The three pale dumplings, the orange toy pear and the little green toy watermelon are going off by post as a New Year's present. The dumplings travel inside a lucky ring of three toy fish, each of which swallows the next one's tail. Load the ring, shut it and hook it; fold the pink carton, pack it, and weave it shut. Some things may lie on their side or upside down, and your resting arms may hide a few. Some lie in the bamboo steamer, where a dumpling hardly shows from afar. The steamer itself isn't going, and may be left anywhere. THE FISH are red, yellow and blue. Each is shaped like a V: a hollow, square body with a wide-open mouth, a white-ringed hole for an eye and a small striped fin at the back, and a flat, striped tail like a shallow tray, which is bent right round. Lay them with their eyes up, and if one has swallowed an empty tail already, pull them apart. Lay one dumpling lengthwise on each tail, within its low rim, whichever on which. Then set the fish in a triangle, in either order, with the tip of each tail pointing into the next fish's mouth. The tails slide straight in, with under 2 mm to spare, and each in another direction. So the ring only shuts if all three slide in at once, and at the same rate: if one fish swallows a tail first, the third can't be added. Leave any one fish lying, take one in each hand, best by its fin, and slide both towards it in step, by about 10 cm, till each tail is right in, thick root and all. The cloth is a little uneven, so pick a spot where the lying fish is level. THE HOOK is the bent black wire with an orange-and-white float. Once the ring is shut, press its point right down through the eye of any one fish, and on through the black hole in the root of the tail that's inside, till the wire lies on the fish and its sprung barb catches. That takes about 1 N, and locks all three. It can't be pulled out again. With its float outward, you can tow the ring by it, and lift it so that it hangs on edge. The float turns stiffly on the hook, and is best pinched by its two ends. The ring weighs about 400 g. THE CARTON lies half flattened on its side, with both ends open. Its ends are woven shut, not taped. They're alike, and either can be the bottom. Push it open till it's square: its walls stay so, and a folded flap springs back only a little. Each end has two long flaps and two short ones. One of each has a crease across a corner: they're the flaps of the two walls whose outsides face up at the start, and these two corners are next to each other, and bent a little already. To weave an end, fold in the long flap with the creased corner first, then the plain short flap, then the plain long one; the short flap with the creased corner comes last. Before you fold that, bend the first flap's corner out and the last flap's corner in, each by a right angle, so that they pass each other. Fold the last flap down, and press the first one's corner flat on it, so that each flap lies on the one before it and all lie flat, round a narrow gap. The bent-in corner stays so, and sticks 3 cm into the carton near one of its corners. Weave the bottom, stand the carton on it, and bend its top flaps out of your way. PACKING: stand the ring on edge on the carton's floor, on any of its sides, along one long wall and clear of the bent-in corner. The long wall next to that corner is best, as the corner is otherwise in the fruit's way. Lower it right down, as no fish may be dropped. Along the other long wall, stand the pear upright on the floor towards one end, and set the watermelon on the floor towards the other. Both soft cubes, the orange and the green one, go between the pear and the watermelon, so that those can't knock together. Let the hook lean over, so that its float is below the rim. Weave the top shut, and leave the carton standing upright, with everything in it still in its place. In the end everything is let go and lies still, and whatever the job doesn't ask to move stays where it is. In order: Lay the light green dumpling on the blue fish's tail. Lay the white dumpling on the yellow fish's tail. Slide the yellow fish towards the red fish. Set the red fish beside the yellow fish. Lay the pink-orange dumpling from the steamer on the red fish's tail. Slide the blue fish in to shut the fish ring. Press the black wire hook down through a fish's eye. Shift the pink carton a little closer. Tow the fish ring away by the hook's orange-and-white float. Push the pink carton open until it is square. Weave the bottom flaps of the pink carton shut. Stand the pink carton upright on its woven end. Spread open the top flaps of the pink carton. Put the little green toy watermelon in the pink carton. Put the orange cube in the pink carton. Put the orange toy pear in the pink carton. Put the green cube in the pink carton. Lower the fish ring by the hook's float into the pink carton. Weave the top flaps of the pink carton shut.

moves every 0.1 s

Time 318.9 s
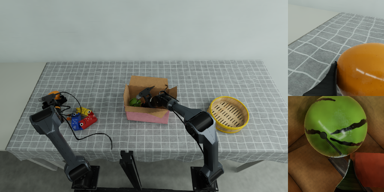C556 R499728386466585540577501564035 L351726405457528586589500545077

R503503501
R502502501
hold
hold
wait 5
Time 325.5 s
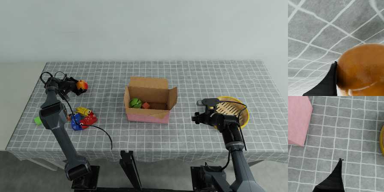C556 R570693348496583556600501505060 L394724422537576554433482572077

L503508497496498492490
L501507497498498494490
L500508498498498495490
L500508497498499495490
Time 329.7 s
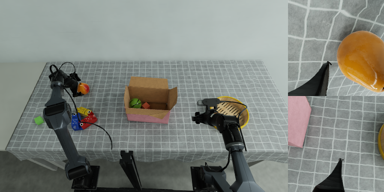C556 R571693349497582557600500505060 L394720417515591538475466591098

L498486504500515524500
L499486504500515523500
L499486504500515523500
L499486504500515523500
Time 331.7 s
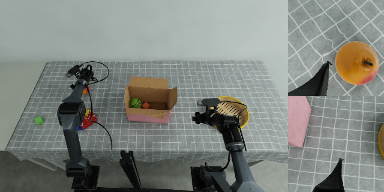C556 R571693349497582557600500505060 L397715418457584534562500578098

L501493503502502502500
L502494503502502502500
L502494503502502502500
L502494503502502502500
L502494503502502502500
L501494503502502502500
L501494502502502501500
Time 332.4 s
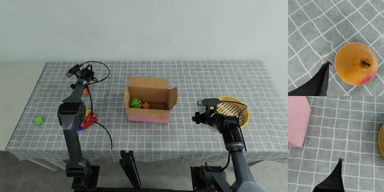C556 R571693349497582557600500505060 L397714419456583535563500578098

L501496501
L501497501
hold
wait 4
L499511501
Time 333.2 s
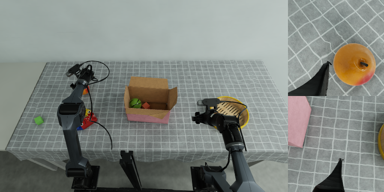C556 R571693349497582557600500505060 L397714419457582536564499577098

L498521502
L497527502
L496525501
L495525501
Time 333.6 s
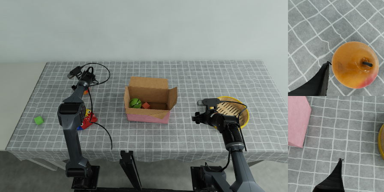C556 R571693349497582557600500505060 L397719420457582538565499576098

L494523501
L494521501
L494519501
L493518500
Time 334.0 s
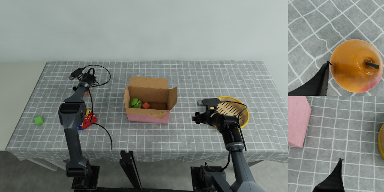C556 R571693349497582557600500505060 L397723421457582539565498576098

L494516500
L494516499
L493516499
L493514499
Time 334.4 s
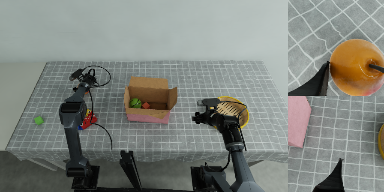C556 R571693349497582557600500505060 L397725421457582539565498576098

L494512498498498500466
L495510498498498500466
L495509498498498500479
L496509498498498500489
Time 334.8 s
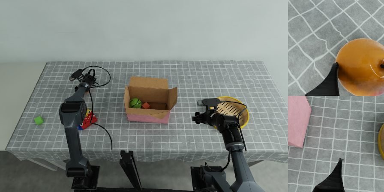C556 R571693349497582557600500505060 L396726421457582539565499576074

L495509498498498500490
L496509498498498500491
L496508498
L496508498
L496509498
L496509498
L495509498
L495508498
L496508498
L496509498
L496509498
L496508498
L496508498
L496508498
L496509498
L496509498
L496508497
L496508497
L500484496501501500490
L504460495503504500490
L514442493504508501490
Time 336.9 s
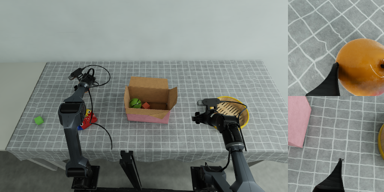C556 R571693349497582557600500505060 L397720421458581541567497574073

L523431491505510501490
L534434488505512501490
L543439486504514500490
L550446484504516500490
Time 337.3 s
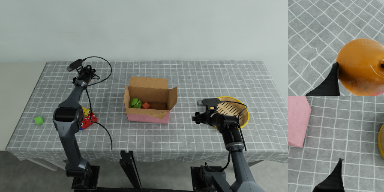C556 R571693349497582557600500505060 L407698419463577552577493564073

L553451483503517500490
L556456482502518500490
L558459481502519500490
L553466482502518500490
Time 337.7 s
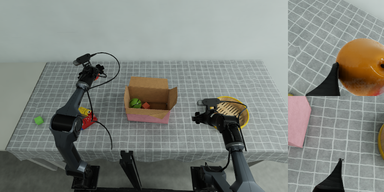C556 R571693349497582557600500505060 L425683414475575562588491547073

L547472484502516499490
L541477486501514499490
L530485489500510500490
L531485489500510500490
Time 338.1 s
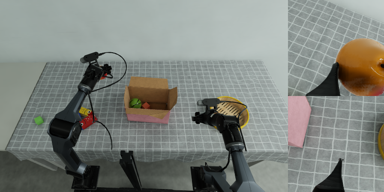C556 R571693349497582557600500505060 L438677409484574565594491533073

L535481489501511499490
L540478488502513499490
L532480490502511499490
L533482490502511499490
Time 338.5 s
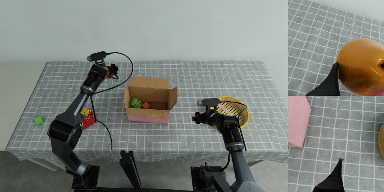C556 R571693349497582557600500505060 L449672406493573568597490521073

L535483489502512499490
L541481487502514499490
L533483489502512499490
L534484488501512500490
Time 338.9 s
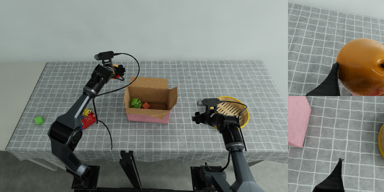C556 R571693349497582557600500505060 L460668403502573569599490508073

L537485488501513500490
L542485486501514500490
L534489489501512499490
L535492489500512500490
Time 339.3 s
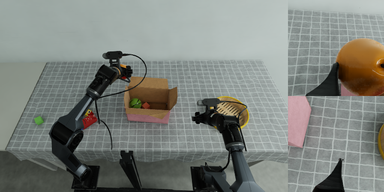C556 R571693349497582557600500505060 L471665399511572569599490494073

L538494489500513500490
L544493487500515501490
L536497490499512501490
L536500490498512501490
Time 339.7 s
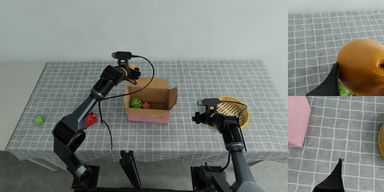C556 R571693349497582557600500505060 L483662395520572567598491480073

L539502489498513501490
L544502487498515502490
L536502489499512501490
L536505489498513502490
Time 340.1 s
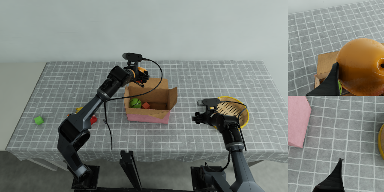C556 R571693349497582557600500505060 L494663391527573563594493467073

L538507488498514503490
L544509486498516503490
L535508489498512502490
L533513489497512503490
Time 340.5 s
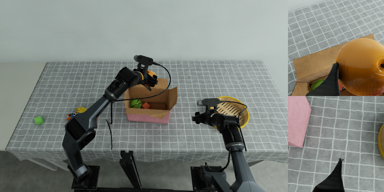C556 R571693349497582557600500505060 L505665387534575557589495454073

L532516489496513504490
L533518488496514505490
L527515489497511504490
L520516491496509504490
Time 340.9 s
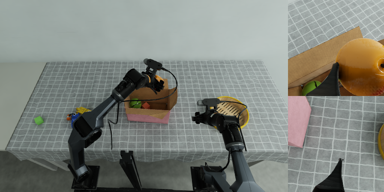C556 R571693349497582557600500505060 L514671384536579550582499443073

L514516493496508504490
L511516494496507503490
L510515495497506503490
L509512495497505502490
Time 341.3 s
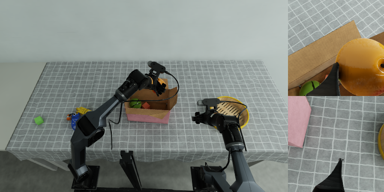C556 R571693349497582557600500505060 L516675383536581546579500438073

L508512495497505502490
L508511495497505502490
L508510495497504502490
L508510496497504502490
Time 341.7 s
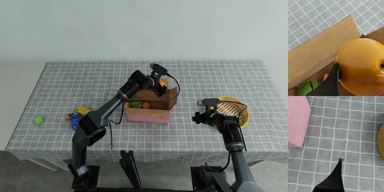C556 R571693349497582557600500505060 L517678382535583543576501436073

L507508496498504501490
L506504497498503500490
L505502497
L504502497
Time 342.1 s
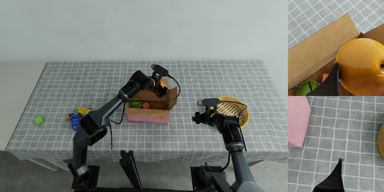C556 R571693349497582557600500505060 L518680381535584541575501434073

L503501498
L503501498
L503501498
L503501498
L503501498
L503501498
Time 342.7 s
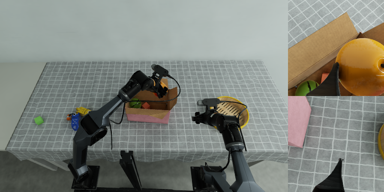C556 R571693349497582557600500505060 L518680381535584541575501434073

L502501499
hold
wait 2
L501513500
L501526501
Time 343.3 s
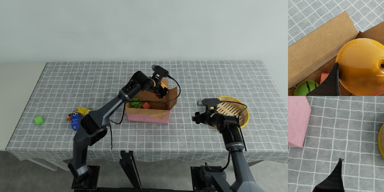C556 R571693349497582557600500505060 L519683381535585540575500433073

L501536501
L501536502
L501533502502499498490
L501531503503499497490
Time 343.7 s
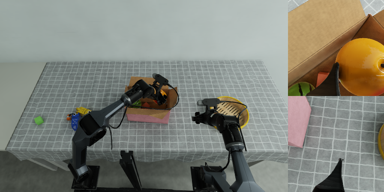C556 R571693349497582557600500505060 L519697380534586538574500432073

L501530504502499497490
L501529505502499498490
L502527507502499498490
L502529508
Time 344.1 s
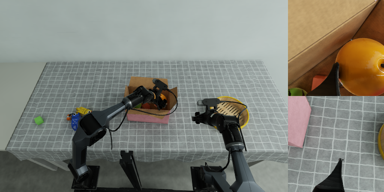C556 R571693349497582557600500505060 L520707380536585538573500432073

L502531508
L500530508
L499521507
L499517507
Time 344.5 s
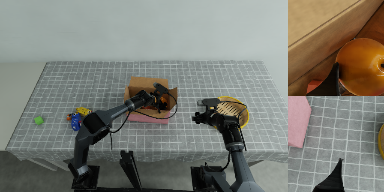C556 R571693349497582557600500505060 L521715381536585538573499432073

L499516507
L498514507
L498514506
L497512505
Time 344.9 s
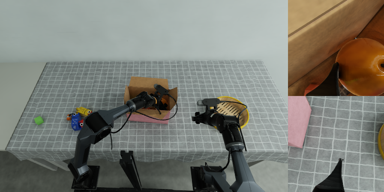C556 R571693349497582557600500505060 L522719382537585538573499432073

L497511505
L497509505
L497509505
L497510505
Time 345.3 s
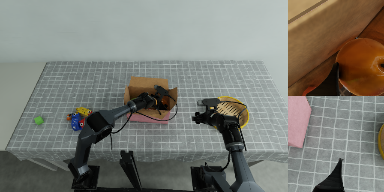C556 R571693349497582557600500505060 L522721382537585538573499432073

L498511506
L497509505
L496506504
L496503504
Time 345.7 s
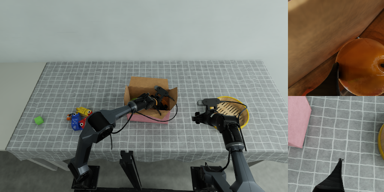C556 R571693349497582557600500505060 L523723383536585538573499432073

L496502504
L496502503
L496502503
L496502503
L496502504
L496502504
L496502503
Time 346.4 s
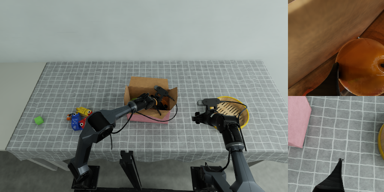C556 R571693349497582557600500505060 L523723383536585539573499432073

L497502502
L497502502
L497502502
L497502502
L497502502
L497501502
L497501501
L497501501
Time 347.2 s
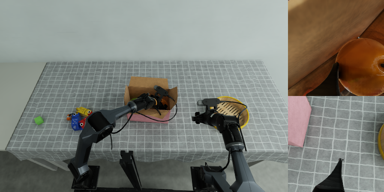C556 R571693349497582557600500505060 L522723383537584539574499433073

L498501500
L498501500
L498501500
L498501500
L498501500
L498501500
L498501500
L498501500
L498501500
L498501500500500501514
L498501500500500501508
hold
